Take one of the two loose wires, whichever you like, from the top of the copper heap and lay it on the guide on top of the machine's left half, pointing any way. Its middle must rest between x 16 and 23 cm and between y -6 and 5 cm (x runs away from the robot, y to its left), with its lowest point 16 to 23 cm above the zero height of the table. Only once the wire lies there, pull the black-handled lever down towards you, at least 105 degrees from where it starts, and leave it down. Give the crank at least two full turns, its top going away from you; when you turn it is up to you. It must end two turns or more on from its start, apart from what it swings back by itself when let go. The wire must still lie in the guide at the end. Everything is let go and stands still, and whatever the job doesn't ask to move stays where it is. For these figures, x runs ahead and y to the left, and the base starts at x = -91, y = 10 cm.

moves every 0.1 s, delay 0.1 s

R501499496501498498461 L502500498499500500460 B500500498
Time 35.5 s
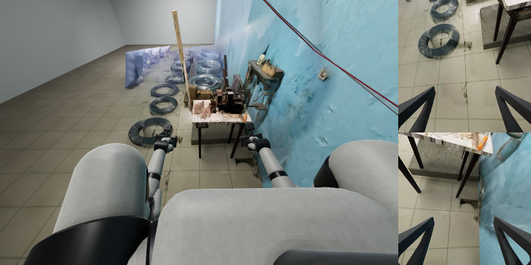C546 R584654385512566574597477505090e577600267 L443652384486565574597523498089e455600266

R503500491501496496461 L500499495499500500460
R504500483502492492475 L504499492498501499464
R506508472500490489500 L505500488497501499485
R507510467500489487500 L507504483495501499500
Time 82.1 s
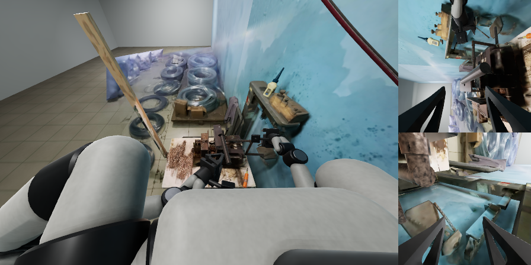C546 R598637371498560580502420560056e587609243 L527610317569522569498596471058e419571259

R496537466503496504500
R498537470503494504500
R500539472502494504500
R500535474501495503500
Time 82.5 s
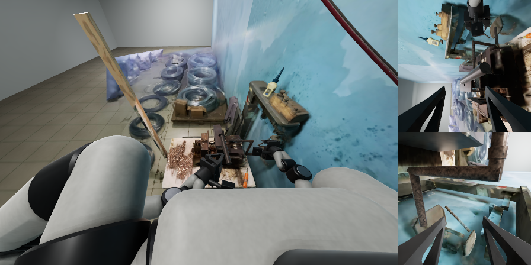C546 R597647361491552585502415553056e586609234 L527610317569522569498596471058e419571259

R499528479501496503500
R500524482500497502500
R500522483500498502500
R499519485
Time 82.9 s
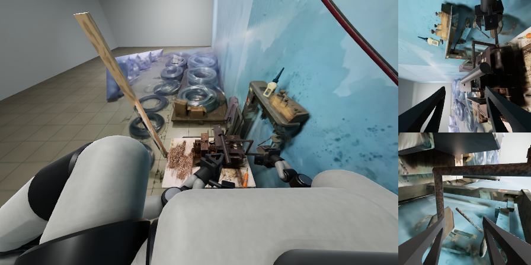C546 R598654355485548586502413549056e587608232 L527610317569522569498596471058e419571259

R499518487498499502500
R499516489499498501500e505497497
R499515489
R498515489499498501500
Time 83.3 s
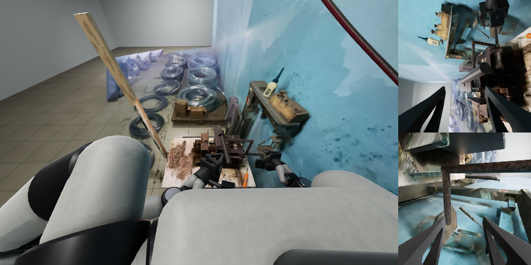C546 R599657353484547587502412547056e588607231 L527610317569522569498596471058e419571259

R496516488499498502500
R498517487
R497513490
R496512492
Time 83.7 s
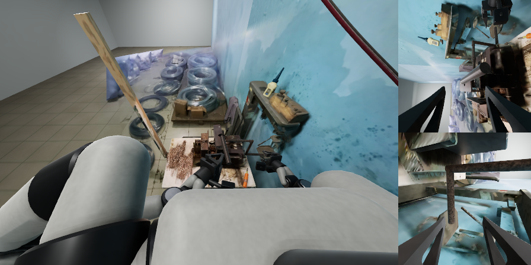C546 R599659351482545588502411546056e588607231 L527610317569522569498596471058e419571259

R496511492
R496511492
R496511492
R497511493
R498509494
R499504497
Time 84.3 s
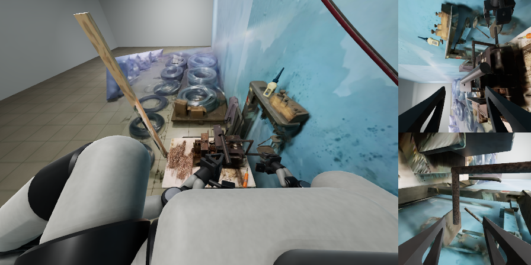C546 R598661350482546587502412547056e588607230 L527610317569522569498596471059e419571259

hold
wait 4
R500505505
R500509510
R499513522
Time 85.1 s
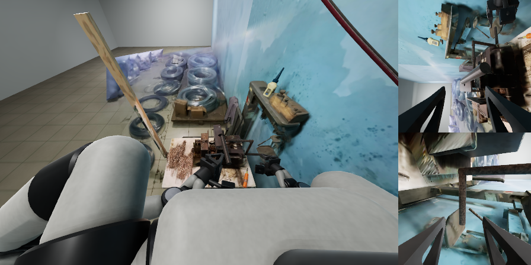C546 R597666348481549585502413550056e588607231 L527610317569522569498596471059e419571259

R501505538503500500500
R500501540503500500500
R500499537
R498498533503500500500
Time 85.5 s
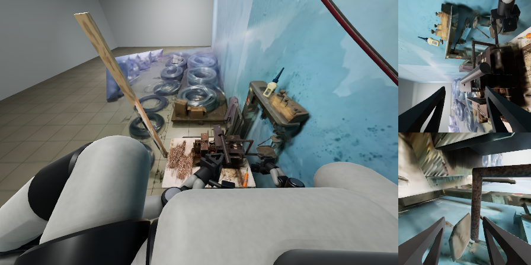C546 R597673356481550584502414552056e589608242 L527610317569522569498596471059e419571259

R497497531503500500500
R498494526503500500500
R498492521503500500500
R499490516503500500460
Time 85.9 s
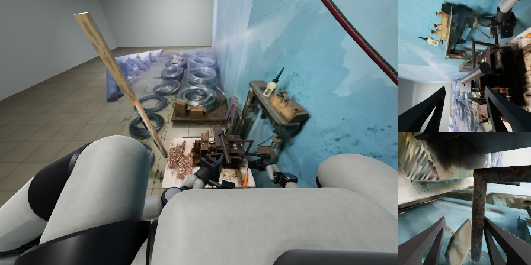C546 R596676362481550584502414551056e588608251 L527610317569522569498596471059e419571259

R499490512503500500460
R500491510502500500470
R500498505499501500491
R500500504
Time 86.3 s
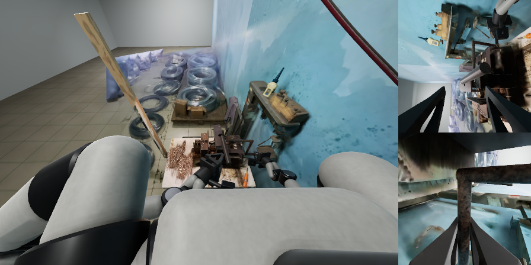C546 R596673365480546586502412548015e588607253 L527610317569522569498596471059e419571259

R499499504
R499500503
R499500498501500500500
R499499493
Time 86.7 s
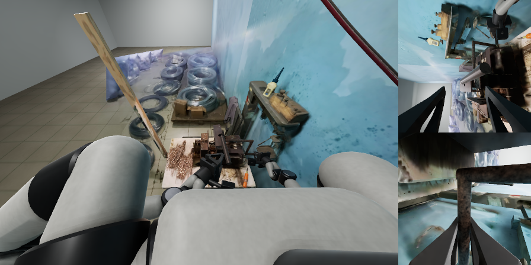C546 R596673366481547586502412548015e588607252 L527610317569522569498596471059e419571259

R499496486504501499500
R498495478506501499500
R498492472509502499500
R500488469510502499500
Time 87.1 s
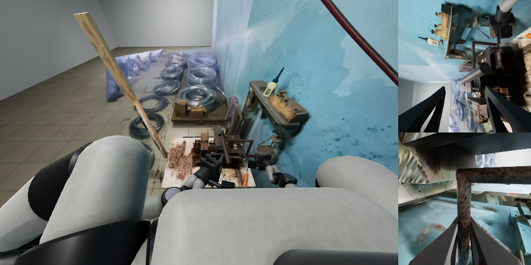C546 R595673361483543588502410544015e587609246 L527610317569522569498596471059e419571259

R498482465511503499500
R500476463511503498500
R499469465513503498500
R500465468513503498500
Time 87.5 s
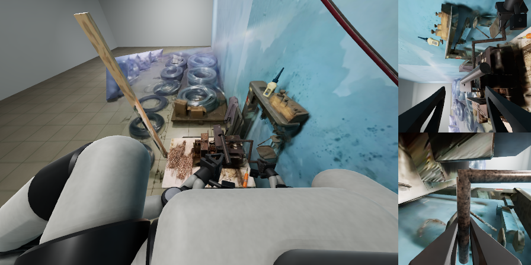C546 R594667347487533594502406533015e584609231 L527610317569522569498596471059e419571259

R500460473511502499507
R501456477509502499500
R501452483506502499514e482493468
R501449488505502499500e479494472
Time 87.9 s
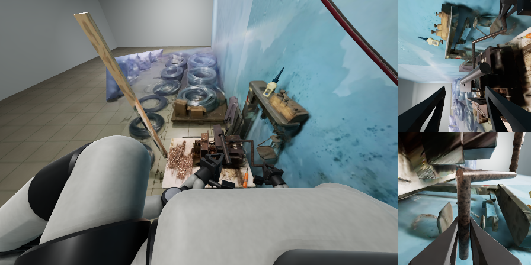C546 R594655335490525596501403525018e580606216 L527610317569522569498596471059e419571259

R499450493504501500496
R497450497504500501490
R497445504506500500495
R496440510507500500500e484502497
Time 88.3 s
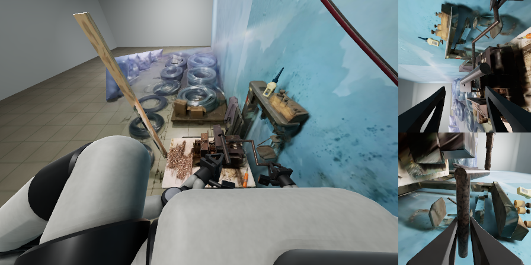C546 R594641331492526596501403526018e574604207 L527610317569522569498596471059e419571259

R496445514506500500500e483507504
R497450516505500500500
R497450524506499500500 B500500505
R497446530507499499500e497513524 B500500506
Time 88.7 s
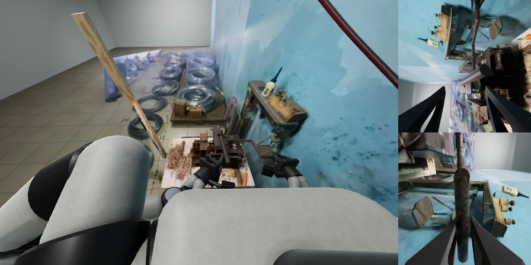C546 R593625335492524597502403524019e569605208 L527610317569522569498596471059e419571259

R498450537503499499500e498516533
R499452539500499500500
R500458541499500500493
R501464540498500499493
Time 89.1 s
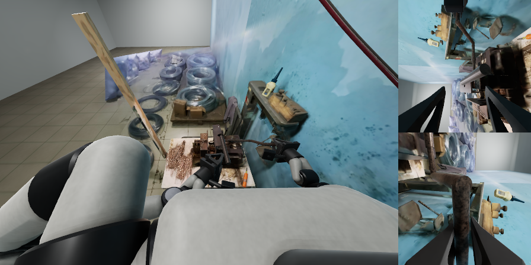C546 R593613347492528596502404528018e570609217 L527610317569522569498596471059e419571259

R500472531
R501477532499501499500e508506534
R501482537497502499500e508505539
R501482536497502499500
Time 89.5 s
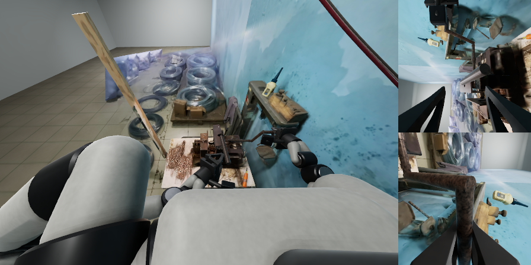C546 R594607359494535594502406535013e575612229 L527610317569522569498596471059e419571259

R503489534495502499500
R504493537492503498500
R505495534492502498500
R505499532492502498500
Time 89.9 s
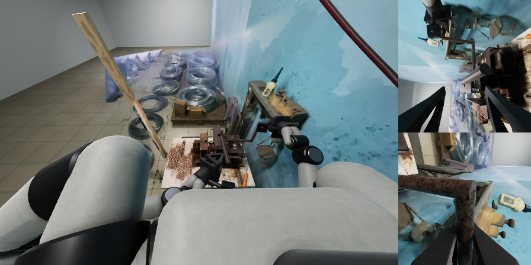C546 R595607372497546589503411546013e578612244 L527610317569522569498596471059e419571259

R506504533491503498500
R504502531492502498500
R505505529492501498500
R505512529491501499500
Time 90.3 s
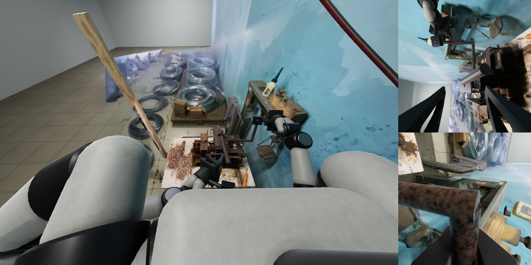C546 R596612383500558581503419558013e582609257 L527610317569522569498596471059e419571259

R505512526492501499500
R505516523493501499500
R505522521493501499500
R504522518493501500500
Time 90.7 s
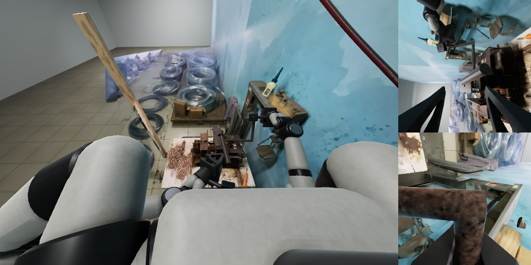C546 R597620393501568574503426568013e584605268 L527610317569522569498596471059e419571259

R504525514493501500500
R504532512492501500500
R503529509494500500500
R502533503493500500500
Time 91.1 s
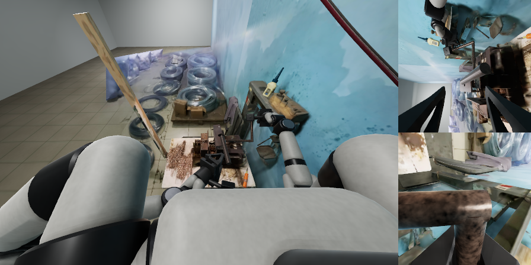C546 R598629399502574567503433574013e584601276 L527610317569522569498596471059e419571259

R500538500491500500500
R500534497492500500500
R499538491492500500513e504496502
R498546486491499501513e503498500
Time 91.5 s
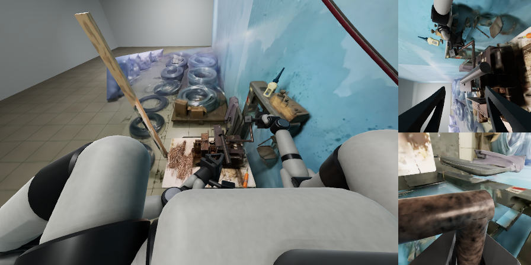C546 R599638401502579562504438579017e584598281 L527610317569522569498596471059e419571259

R499548480491499501506
R500546476490500500500
R499546472490500500500
R498549467489500501500
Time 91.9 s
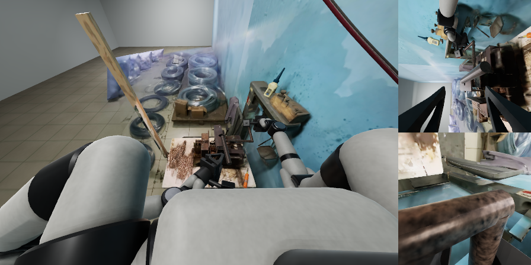C546 R598646401502581559504441581030e584597282 L527610317569522569498596471059e419571259

R498535466491499501500
R500500500500500500500 B500500500
R500500500500500500500
R500482512504500499500
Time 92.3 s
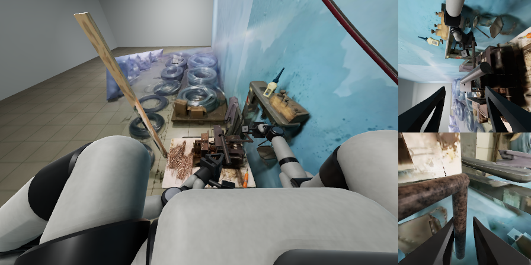C546 R591653393501586551503449586027e579596278 L521608315568522570499596471059e414568255

R499475514506499499500
R502484510504500500500
R502485509504500500500
R502485509504500499500
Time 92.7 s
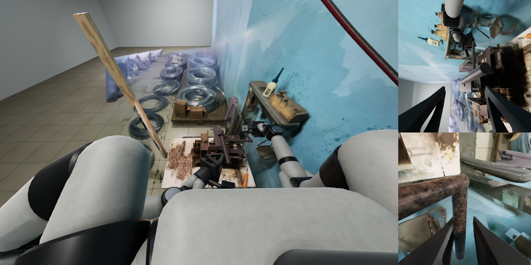C546 R590651394501586552503448585027e579596279 L521608315568522570499596471059e414568255

R501485509504500499500
R501486509504500500500
R501489508
R501492506
R502493505
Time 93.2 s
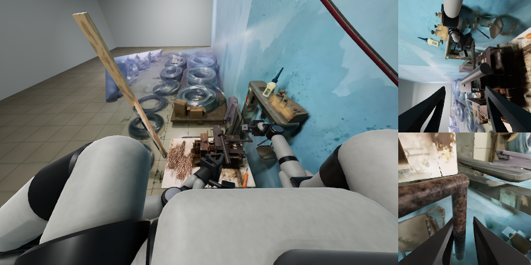C546 R590650395501585553503447585027e579596279 L521608315568522570499596471059e414568255

R503493505
R502493505
R502494504
R502494504
R502494504
R502494504
R502494504
R502494504
R502494504
R502494504
R502494504
R502495504
R502495504
R505496502
R508497499
R507505495500500499500
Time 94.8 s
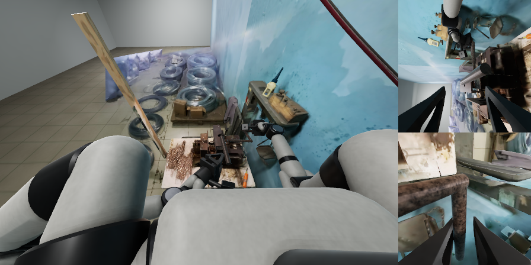C546 R590649395500584554503446584027e579596279 L521608315568522570499596471059e414568255

R506513490498500498500
R503521485496501499500
R503526481495501499500
R502515481497500500500
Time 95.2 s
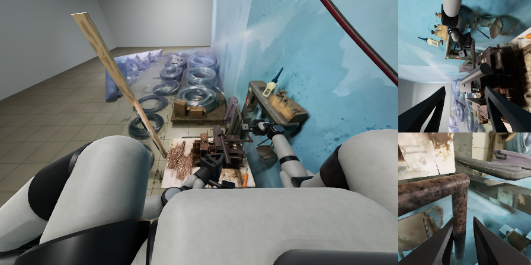C546 R590649395501584554502446584027e579596278 L521608315568522570499596471059e414568255

R502504481499501500500
R501486480502501500500
R501474477504501500500
R502474468508500501529
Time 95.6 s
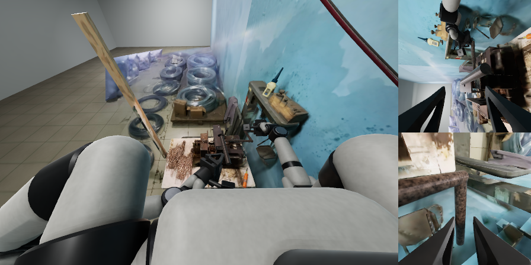C546 R590642392501581559501441581027e580599271 L521608315568522570499596471059e414568255

R501485456510499502530
R500510447509498502517e504516437
R498523447508498502500e501512439
R498524458505498501500
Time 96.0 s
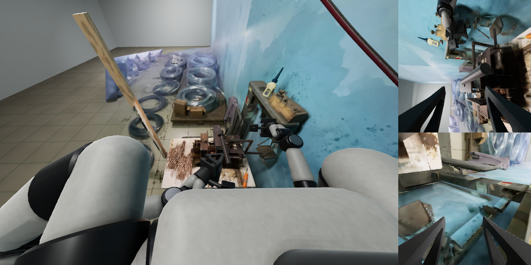C546 R591629380499567574502426567056e582605254 L521608315568522570499596471059e414568255

R499529462505498502500
R498533462506498502500
R499538459505498502500
R497542461502496503500
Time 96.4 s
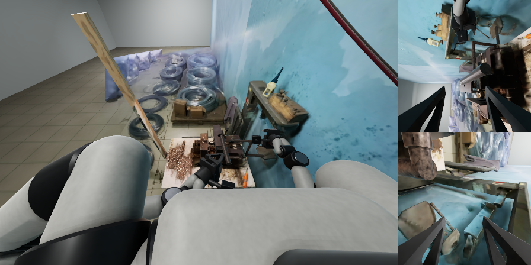C546 R591635369496556583501417556056e581607240 L521608315568522570499596471059e414568255

R499543465501495504500
R502544466500495504500
R502541468499496504500
R502535472499497503500
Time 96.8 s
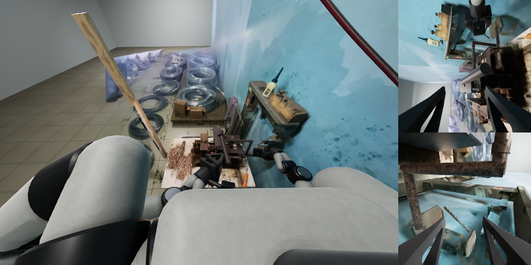C546 R591645360487549586501413550056e581607233 L521608315568522570499596471059e414568255

R501530476499498502500
R501527477498498501500
R501525479497498501500
R501523481497499501500
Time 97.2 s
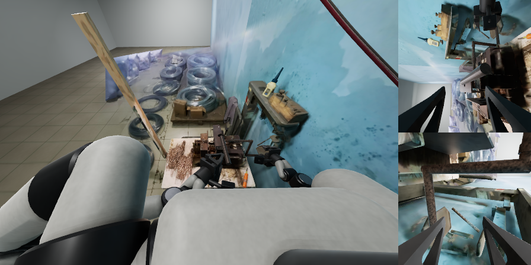C546 R591650355483546587501411546056e582606231 L521608315568522570499596471059e414568255

R501521482497499501500
R501521482497499501500
R501522481497499501500
R501522481497500500500
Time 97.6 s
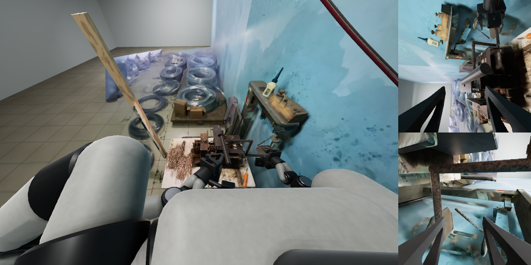C546 R592653353481544588502411545056e582606231 L521608315568522570499596471059e414568255

R500521481497500500500
R499519483496500501500
R499518485496499501500e503497493
R499517486496500500500e503497494
